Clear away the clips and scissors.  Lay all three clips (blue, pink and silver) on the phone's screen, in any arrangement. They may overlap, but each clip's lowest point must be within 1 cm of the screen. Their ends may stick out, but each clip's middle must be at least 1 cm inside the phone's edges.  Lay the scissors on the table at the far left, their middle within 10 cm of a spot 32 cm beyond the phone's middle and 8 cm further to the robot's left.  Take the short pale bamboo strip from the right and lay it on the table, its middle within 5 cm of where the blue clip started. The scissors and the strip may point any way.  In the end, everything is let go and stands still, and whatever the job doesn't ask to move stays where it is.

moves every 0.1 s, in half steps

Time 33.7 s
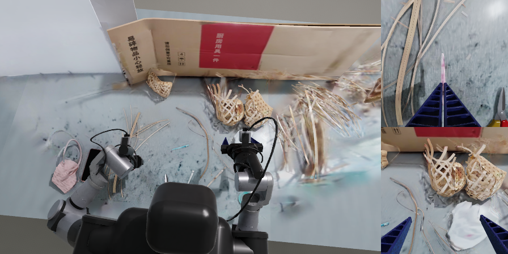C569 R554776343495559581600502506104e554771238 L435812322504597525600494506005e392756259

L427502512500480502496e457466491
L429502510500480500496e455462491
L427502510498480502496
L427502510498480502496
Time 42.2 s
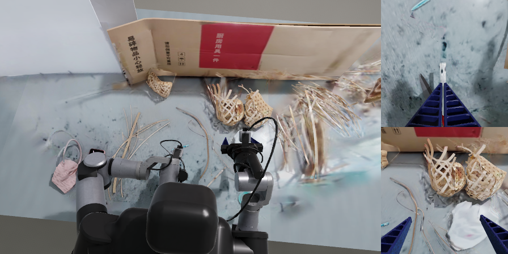C569 R554776343495559581600502506104e554771238 L484813310505597524597500477005e417742297

L430500500498486500496
L432500501498486498496
L430500500498486498496e434470487
L430500500500486500496e438466487
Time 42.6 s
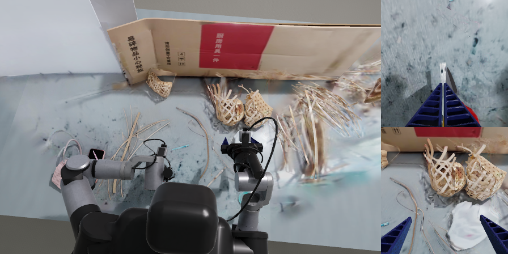C569 R554776343495559581600502506104e554771238 L469813310503597523599500487005e404738293

L430498502500486500496
L430500500498486500496
L430500502500486500496
L432500501500484500496
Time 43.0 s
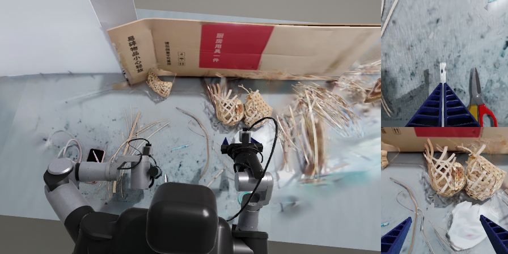C569 R554776343495559581600502506104e554771238 L455813311500597523600500498005e392732288

L430498502500484500496
L430498502500486500496
L430500500500486500496
L430500500500484500496
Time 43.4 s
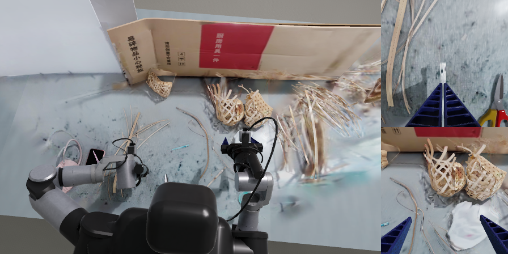C569 R554776343495559581600502506104e554771238 L440813312498597523600500508005e382725281

L430500502500484500496
L430500502500486500496
L428500502500486500496
L426500502500484500496
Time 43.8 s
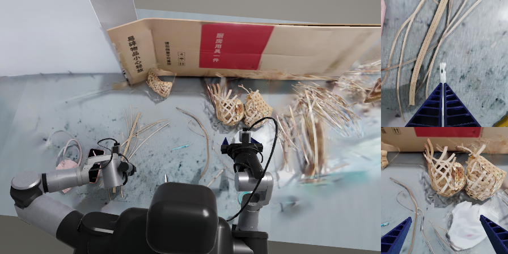C569 R554776343495559581600502506104e554771238 L426813312496597523598500519005e375717274

L426500502500484500496
L426500502500486502496
L426500504500486502496
L426500504500484502496
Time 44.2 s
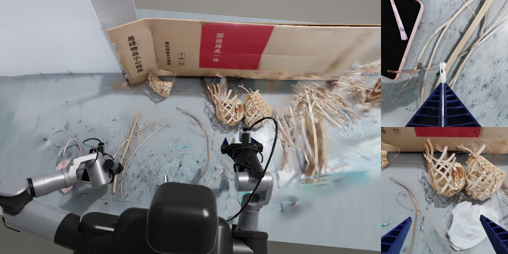C569 R554776343495559581600502506104e554771238 L413813312493597522596500528005e371709269

L424500504502484502496
L426502502502484500496
L424504502500484500496
L424506502500486502496
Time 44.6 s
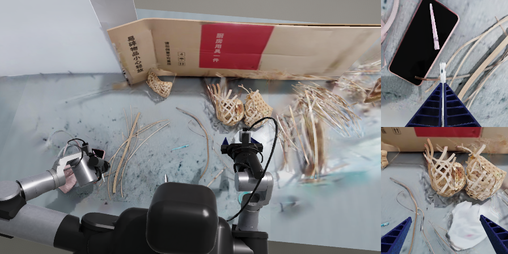C569 R554776343495559581600502506104e554771238 L397813313491597522592500540005e369701264

L424510502502486502496
L428520500502486502496
L428526500500484502496
L446540500500488502496
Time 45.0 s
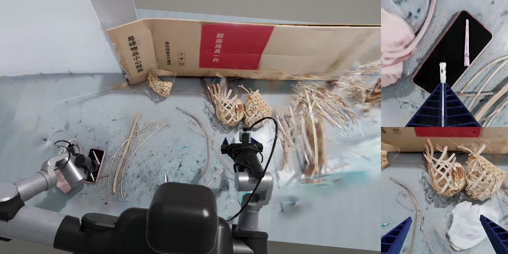C569 R554776343495559581600502506104e554771238 L384816314488597522588500548005e368699262

L462550500500492502496
L483544496
L492530499
L498514500500500500516
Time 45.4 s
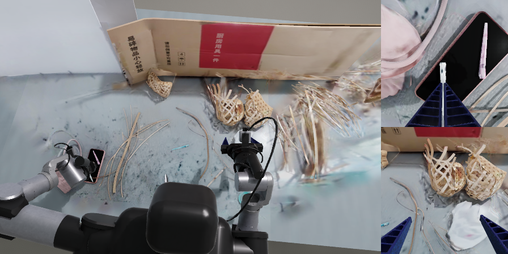C569 R554776343495559581600502506104e554771238 L380825314486597522586500551006e368705263

L498504498500500500516
L498500498500500500512
L500498498
L502468502498504500500
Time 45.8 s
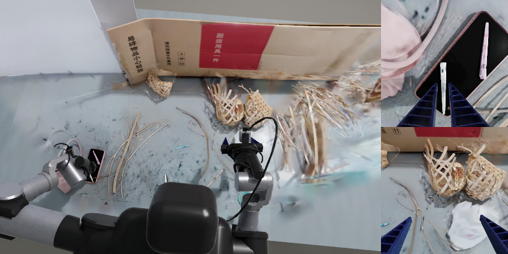C569 R554776343495559581600502506104e554771238 L379825314487597522586500551019e368706263

L507438507496506498500
L519412528492516497517
L530404537488524497517
L538404550485528496510
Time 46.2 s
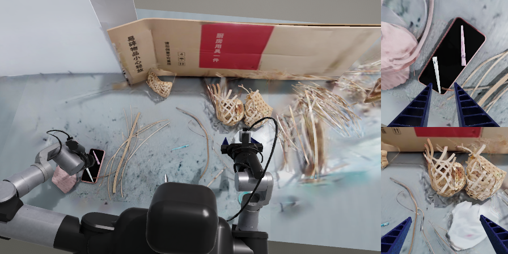C569 R554776343495559581600502506104e554771238 L384807317491599514592503539035e369696263

L540412552483530494500
L522448540491516495500
L506484519
hold
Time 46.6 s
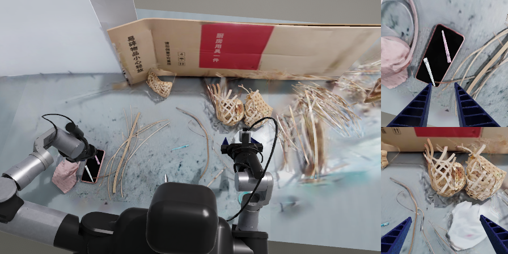C569 R554776343495559581600502506104e554771238 L388799323495599509596502530036e370696267

hold
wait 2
L508504495e500502502
L528520483494500499500e503516510
L563538467488502497500e506536521
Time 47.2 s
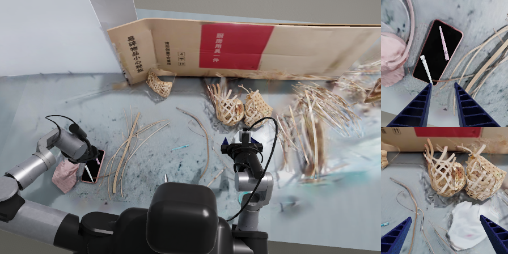C569 R554776343495559581600502506104e554771238 L392801321495600506595503530036e371699268

L589552452484504498500e511552531
L612558439481506496500e518564538
L627556428480508498500e527576545
L639550424482512500500e540582550
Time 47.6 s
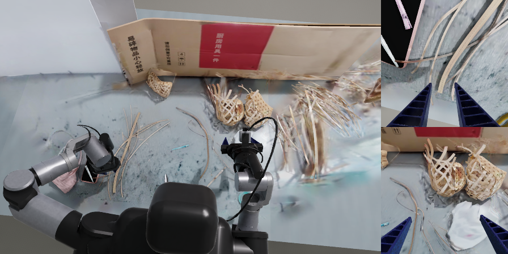C569 R554776343495559581600502506104e554771238 L414813308495600493596506526036e376713276

L645540424488514501500e552584551
L645528424494516503500e562584550
L643514426498516502500e574580548
L637502431504514500500e581574545
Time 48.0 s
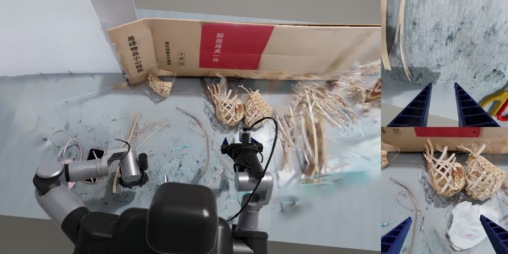C569 R554776343495559581600502506104e554771238 L443818293492599490598510518036e389730286

L628490438510514499500e587566539
L618482443514512496500e588558531
L607476452515510492500e583546525
L592474458515508490500e574536518
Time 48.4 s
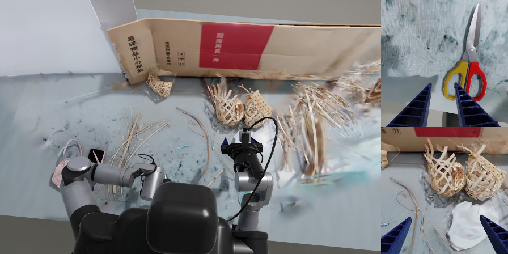C569 R554776343495559581600502506104e554771238 L467815283495600501599505512036e406741292

L574474464513506491500e564528511
L553478472509504493500e549520507
L530486485506502495500e529510505
L511494493e510502501
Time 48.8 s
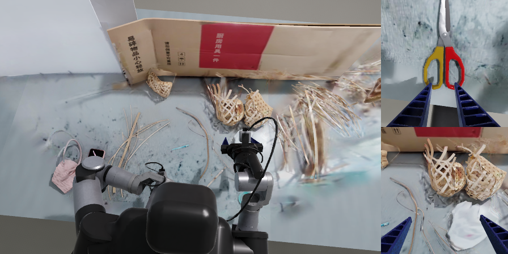C569 R554776343495559581600502506104e554771238 L476811278499600507599501511036e415745294

hold
hold
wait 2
L502518502500502500500
L502538502
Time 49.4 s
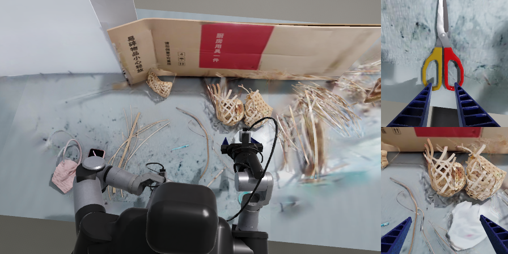C569 R554776343495559581600502506104e554771238 L476813279499600508600500510036e415745294

L500554500498502500500e498494504
L498558498e501492506
L494552505
L496548500
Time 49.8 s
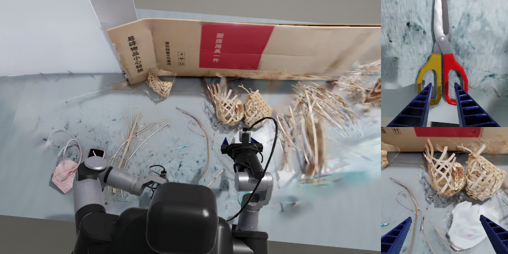C569 R554776343495559581600502506104e554771238 L477824279500600507600500509036e415745294

L498536498
L498524498
L500514500500500500495
L500508498500500500495
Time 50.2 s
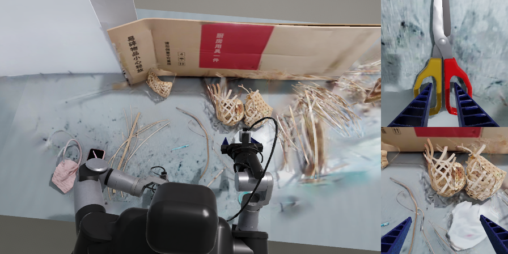C569 R554776343495559581600502506104e554771238 L476828279499600507600500509033e415747293

L500504498500500500465e503494506
L500502500500500500468e503494508
L500500502500500500482
L500502500500500500483
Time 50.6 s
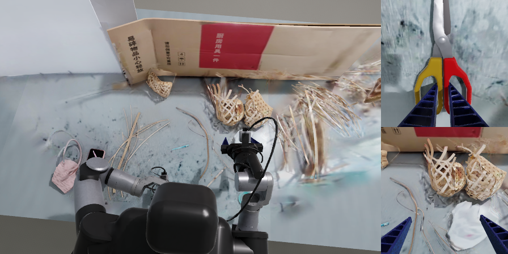C569 R554776343495559581600502506104e554771238 L476829279499600507600500508018e415746293

L500502500500500500483
L500500502500500500483
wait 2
L500484500
L500470500
L502444502
L502428502
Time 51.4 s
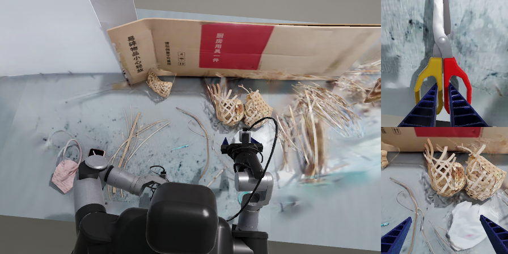C569 R554776343495559581600502506104e554771238 L476823278498600507600501509018e415744295

L504452504e505470524
L502484504e504480514
hold
hold
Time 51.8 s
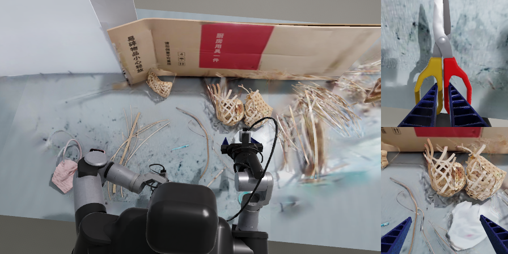C569 R554776343495559581600502506104e554771238 L476817279499600507600500508018e416740298

hold
L493476509
L484454518502498500490
Re540494494 L472456537506496501490
Re551490492 L463468544506496501490e464442516
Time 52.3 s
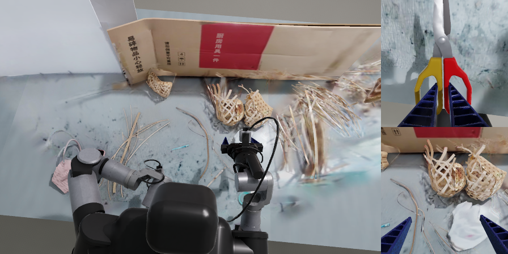C569 R554776343495559581600502505104e558770237 L472810283498600509599501510018e411735299

L455482551506496501490e455440511
L454490553506496501490
Re538490496 L451496550506496503490
Re546488495 L453498551506496503490
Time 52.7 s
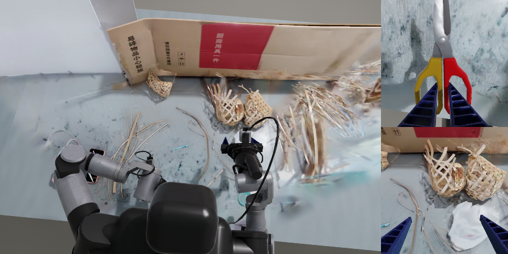C569 R554776343495559581600502505104e564769237 L462808293496599513599502513018e402725299

L452498554506496501490
L450500554506494501490
L451500552506494503490
Re522492498 L451500552508494503490
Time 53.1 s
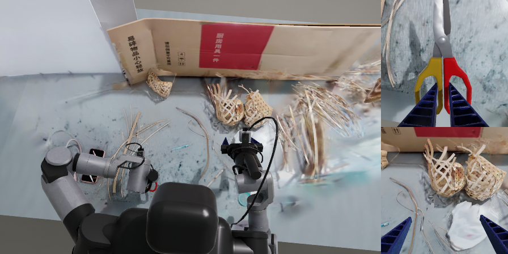C569 R554776343495559581600502505104e566768236 L452808304494598517599503516018e394719295

Re526490499 L452500554508494501490
L449502552506494501490
L450500554506494501490
L450500554506494501490
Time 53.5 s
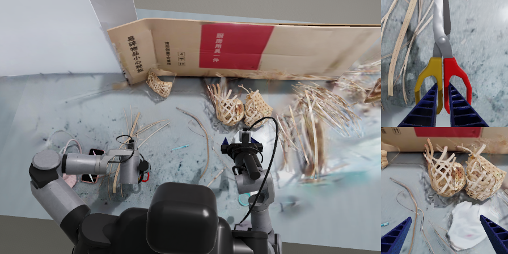C569 R554776343495559581600502506104e569767236 L442808314493597522598503519018e387714291

L450500554506494503490
L449500552506494503490
L449500552506494501490
Re512496499 L447500552506494501490
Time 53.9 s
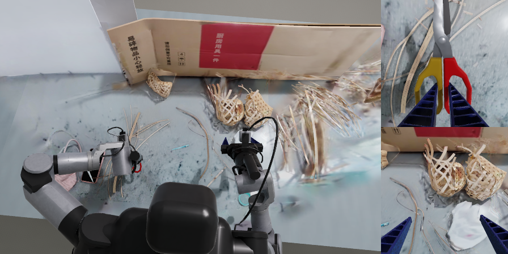C569 R554776343495559581600502505104e569767236 L432808325491596526598503522018e383711288

Re512494499 L448500554506494501490
L450500554508494501490
L448500554508494503490
L447500552506496503490
